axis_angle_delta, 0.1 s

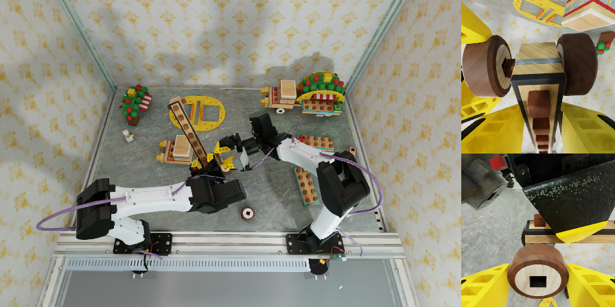R 252 32 191, -24 93 -26, 42 35 84, 51. L 228 84 221, 95 19 -25, -26 92 -28, 31. Camera -165 3 954, 49 -1 -87, 0 -100 1

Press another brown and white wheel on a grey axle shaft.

right position: 0.0 0.1 0.0; rotation: 0.93 -0.35 0.09 0.5; gripper: 0.9
left position: -0.3 1.2 -0.2; rotation: 0.94 0.34 0.01 1.4; gripper: 0.0
